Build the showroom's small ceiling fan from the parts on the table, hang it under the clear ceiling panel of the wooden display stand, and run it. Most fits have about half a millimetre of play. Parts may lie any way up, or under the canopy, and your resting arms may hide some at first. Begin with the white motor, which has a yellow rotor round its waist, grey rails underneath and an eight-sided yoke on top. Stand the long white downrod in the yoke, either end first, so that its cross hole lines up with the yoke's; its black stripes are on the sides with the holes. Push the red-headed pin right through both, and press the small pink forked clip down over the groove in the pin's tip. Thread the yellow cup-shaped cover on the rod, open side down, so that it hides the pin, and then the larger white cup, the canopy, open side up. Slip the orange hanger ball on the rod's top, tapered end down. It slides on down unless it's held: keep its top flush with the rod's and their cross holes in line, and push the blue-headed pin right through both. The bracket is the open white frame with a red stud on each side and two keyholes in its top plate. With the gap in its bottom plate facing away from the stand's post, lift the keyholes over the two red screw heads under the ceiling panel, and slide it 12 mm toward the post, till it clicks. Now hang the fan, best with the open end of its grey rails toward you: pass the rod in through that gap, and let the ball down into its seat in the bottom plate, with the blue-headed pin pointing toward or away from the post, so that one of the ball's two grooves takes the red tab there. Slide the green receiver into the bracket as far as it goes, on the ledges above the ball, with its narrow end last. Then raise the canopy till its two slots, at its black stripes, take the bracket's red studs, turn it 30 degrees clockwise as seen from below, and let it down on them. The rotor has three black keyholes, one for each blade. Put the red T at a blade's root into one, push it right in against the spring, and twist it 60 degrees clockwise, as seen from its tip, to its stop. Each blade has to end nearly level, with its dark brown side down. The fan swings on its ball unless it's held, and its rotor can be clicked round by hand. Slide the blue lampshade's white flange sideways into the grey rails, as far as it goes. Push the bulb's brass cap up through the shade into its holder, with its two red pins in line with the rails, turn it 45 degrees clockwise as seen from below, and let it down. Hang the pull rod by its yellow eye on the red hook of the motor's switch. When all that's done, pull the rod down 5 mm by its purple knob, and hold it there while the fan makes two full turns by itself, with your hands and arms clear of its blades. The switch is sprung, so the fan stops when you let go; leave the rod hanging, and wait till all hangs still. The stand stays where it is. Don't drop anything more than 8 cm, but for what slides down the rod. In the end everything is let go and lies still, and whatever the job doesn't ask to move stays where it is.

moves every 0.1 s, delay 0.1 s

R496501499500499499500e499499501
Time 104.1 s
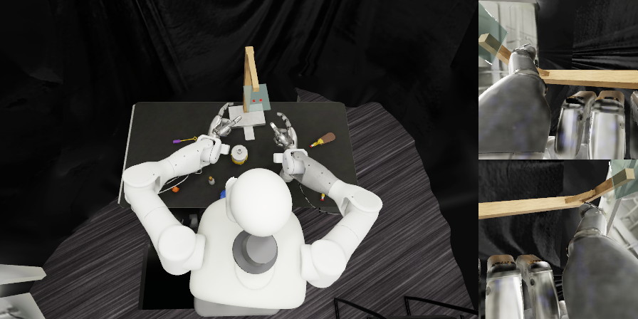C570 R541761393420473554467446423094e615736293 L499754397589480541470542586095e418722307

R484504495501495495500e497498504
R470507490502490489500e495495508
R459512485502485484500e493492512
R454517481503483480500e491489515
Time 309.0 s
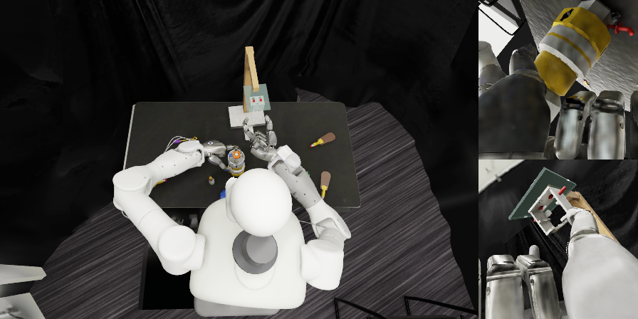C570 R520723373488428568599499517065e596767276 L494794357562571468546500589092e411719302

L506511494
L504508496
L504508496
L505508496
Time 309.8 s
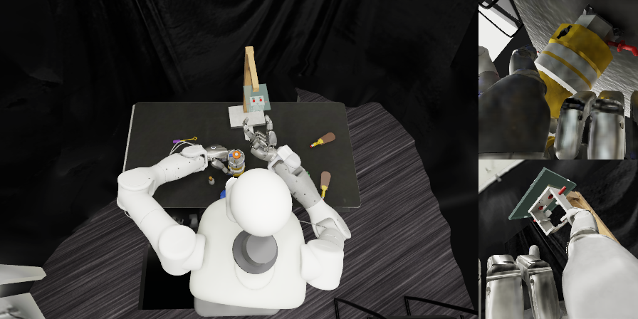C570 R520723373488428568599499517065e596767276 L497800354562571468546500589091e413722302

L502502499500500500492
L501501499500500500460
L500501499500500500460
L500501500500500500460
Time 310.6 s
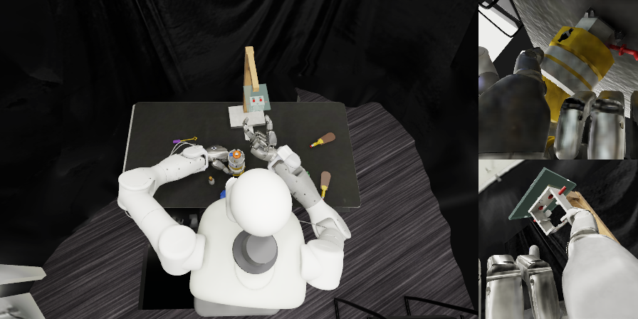C570 R520723373488428568599499517065e596767276 L497801353562571467546500589075e413722302

L500485501
L500485501
L500484501
L500485502
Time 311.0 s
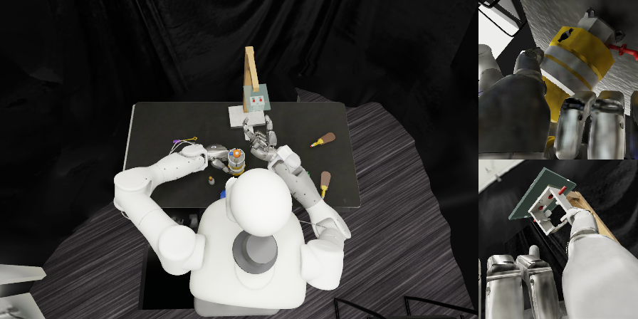C570 R520723373488428568599499517065e596767276 L497796353562571467546501589075e411720301

L500492501
L501497501
L501498501
L500498501
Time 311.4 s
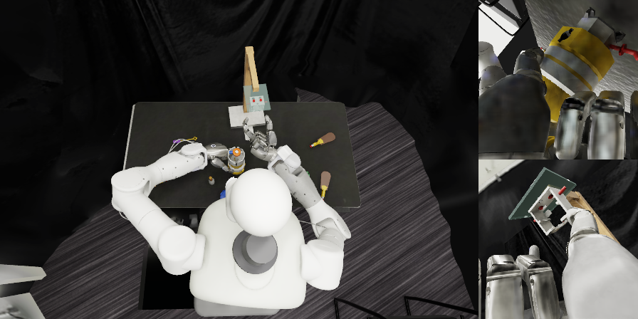C570 R520723373488428568599499517065e597767276 L497793353562571467546500589075e410718301

L501498501
L501498500
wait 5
R510498499e507498497
R534492496500500501500e523492489
R555484490e539484480
R559478484e545477475
R547477481e539476477
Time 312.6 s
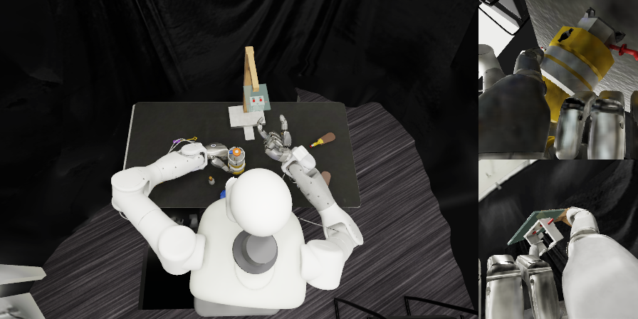C570 R537718371489428568599500517065e607762271 L497793353562571467546500589075e410718301

R527484486500500499500e524483484
R509494495e509493494
hold
hold
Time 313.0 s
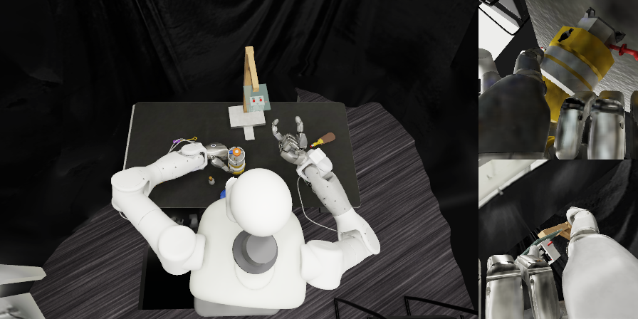C570 R547712366488428568599499517065e617756265 L497793353562571467546500589075e410718301

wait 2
L504500501e502501502
L516502504502498499490e508503506
L531503507503495498490e515505512
L543504507502493498490e522506517
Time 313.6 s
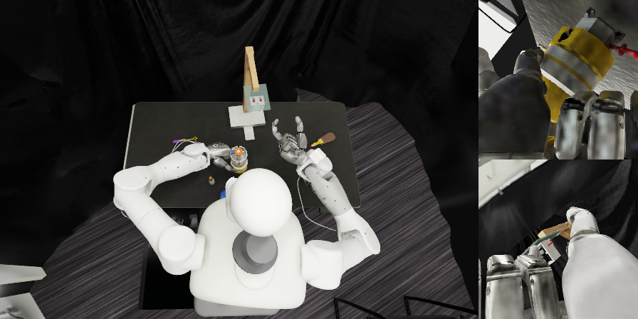C570 R547712366488428568599500517065e617756265 L502793355564571471543498590075e413719303

L552504507502491498490e529506520
L557504504502489498490e534506522
L558504501501488498490e538506521
L557504497500487499490e542505520
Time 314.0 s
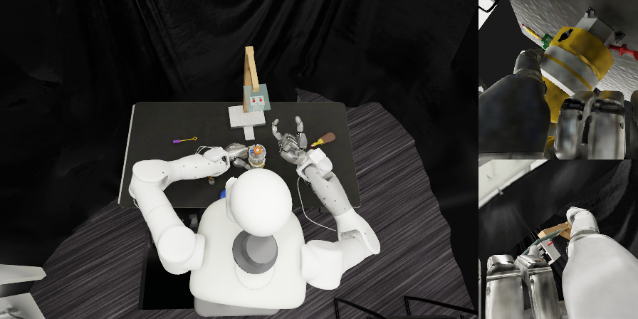C570 R547712366488428568599500517065e617756265 L524795358570570484528494596075e425722312

L552505493499486500490e544502518
L545506488498487501490e543501514
L537506486497488501490e541500511
L529506485497489501490e537498508
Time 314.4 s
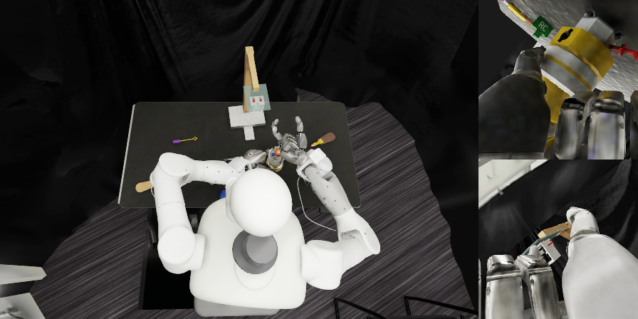C570 R547712366488428568599500517065e617756265 L545797356572570497507496600075e443723319

L522506486497491502490e531498505
L515505488498493502490e523499503
L508503493499496501490e513499501
L503501497e505500500
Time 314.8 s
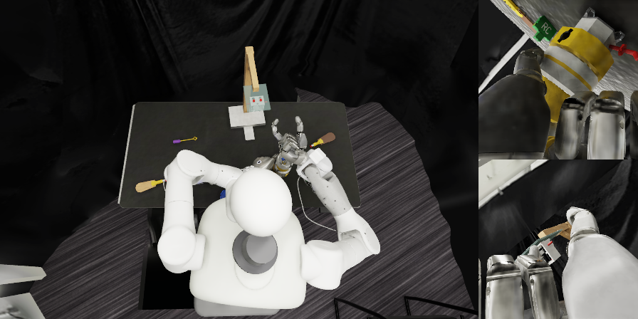C570 R547712366488428568599500517065e617756265 L553800351570571504494501600075e455722322

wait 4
L500501500
L500502500
L501502500
L501503500
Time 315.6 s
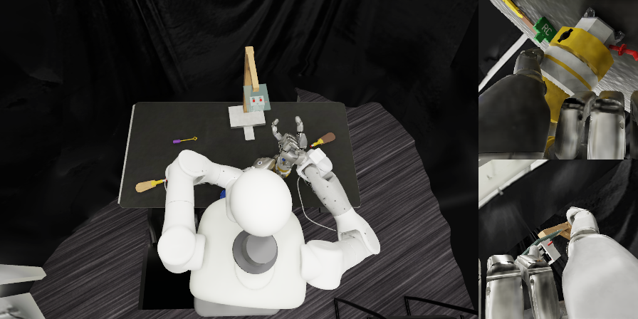C570 R547712366488428568599500517065e617756265 L554800350570571504493501600075e456722322

L500502499500500500523
L500500499500500500523
L500500500500500500516
hold
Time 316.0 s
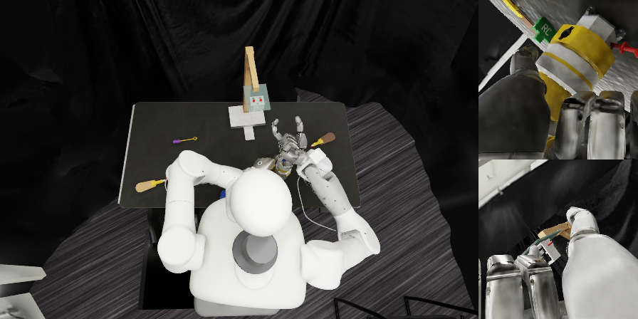C570 R547712366488428568599500517065e617756265 L554800350570571504493500600090e456723322

hold
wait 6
L492494501e492494502
L475478501e474479504
L464465502e461468503
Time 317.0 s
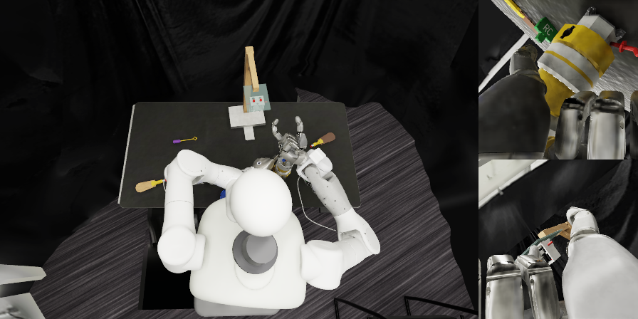C570 R547712366488428568599500517065e617756265 L551798350570571504494501600091e453721322

L471470502e468474500
L487487502e486489499
L497498501
hold
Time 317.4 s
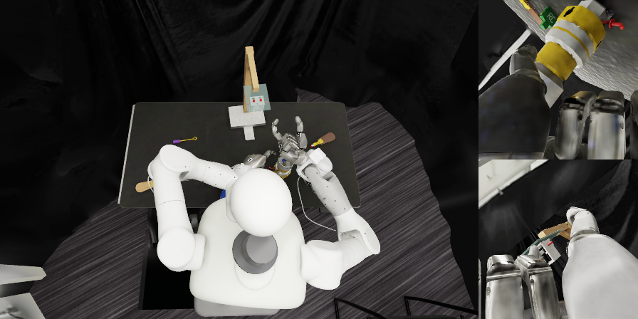C570 R547712366488428568599500517065e617756265 L542789350570571504493501600091e442712322

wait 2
L495499503499499498500e492502498
L480496512495495492500e473509490
L460492523492489486500e452514480
L442489531493486484500e442514470
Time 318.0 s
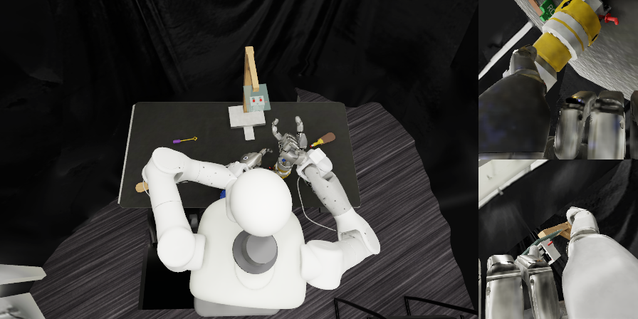C570 R547712366488428568599500517065e617756265 L536787353576565505488506599091e435714318

L433488532495485484500e443510464
L435489527498486487500e453505465
L455493516500491493500e471501476
L483497505500497498500e489500491
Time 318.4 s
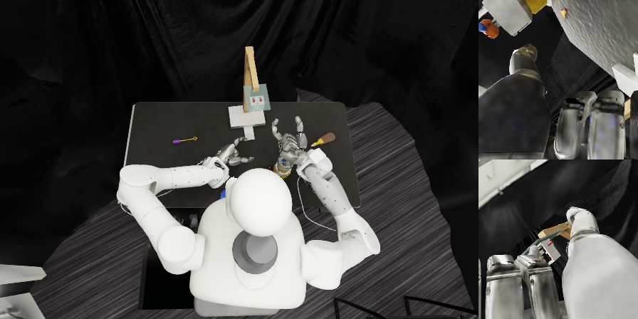C570 R547712366488428568599500517065e617756265 L510782365586548519471515594091e414718305

L498499500
hold
hold
hold
R500501500500500500527
